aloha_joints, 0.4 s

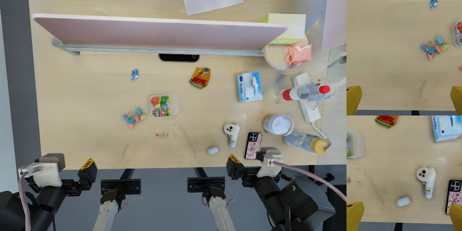R joints -13 77 98 -84 -6 -11, 274 -274 309, 45 1 -89, 0 -100 -1, 94. L joints 14 76 97 -83 6 13, 273 279 317, 49 1 -87, 0 -100 -1, 94. Camera 459 1 762, -10 -6 -99, 1 -100 6
[0.238, 1.323, 1.701, -1.451, 0.111, 0.220, 1.00, -0.219, 1.352, 1.706, -1.474, -0.097, -0.185, 1.00]

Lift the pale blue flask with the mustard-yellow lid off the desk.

[0.238, 1.323, 1.701, -1.451, 0.111, 0.220, 1.00, -0.352, 1.247, 1.535, -1.328, -0.116, -0.184, 1.00]
